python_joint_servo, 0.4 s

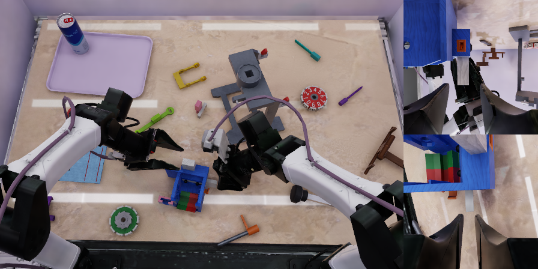R joints 36 94 53 -23 -39 -25, 212 -37 57, -9 72 -69, 92 -21 -34, 16. L joints -17 97 61 -48 45 -98, 253 77 113, -14 -70 -70, 98 -18 -1, 41. Camera 1 -10 907, 37 3 -93, 2 -100 -2
right.servo_j([0.623, 1.633, 0.922, -0.396, -0.687, -0.437])
right.gripper.move(0.016)
left.servo_j([-0.305, 1.695, 1.070, -0.845, 0.793, -1.709])
left.gripper.move(0.041)

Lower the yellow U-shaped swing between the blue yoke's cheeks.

right.servo_j([0.600, 1.599, 0.949, -0.443, -0.704, -0.469])
right.gripper.move(0.015)
left.servo_j([-0.285, 1.693, 1.089, -0.889, 0.788, -1.669])
